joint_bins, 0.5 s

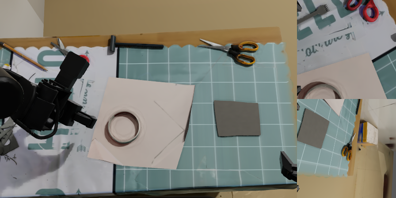R joints 53 -9 -41 -158 -24 49 31, 258 -322 148, 78 24 -58, 27 -96 -3, 107. L joints 79 120 57 -117 120 44 37, 361 215 59, 17 -11 -98, -50 -87 1, 107. Camera 160 9 872, 27 2 -96, -1 -100 -2

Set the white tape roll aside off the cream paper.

128 128 128 128 128 128 128 255 144 192 138 152 185 125 169 255
